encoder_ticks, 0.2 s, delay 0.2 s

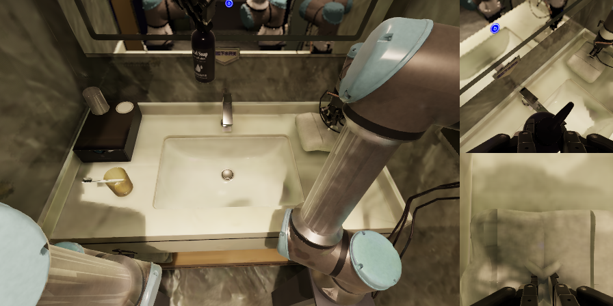R joints 65 -75 112 -129 -94 -26, 532 -456 82, 1 -7 -100, -3 100 -7, 17. L joints -103 -84 -80 -84 77 -151, 464 32 498, 31 -30 -90, -71 -71 0, 28. Camera -111 -1 763, 60 -5 -80, -4 -100 3
2790,1196,3322,582,983,1749,17,875,1095,1136,1096,2924,336,28

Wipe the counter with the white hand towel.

2770,1149,3386,565,983,1729,0,875,1095,1136,1096,2924,336,0
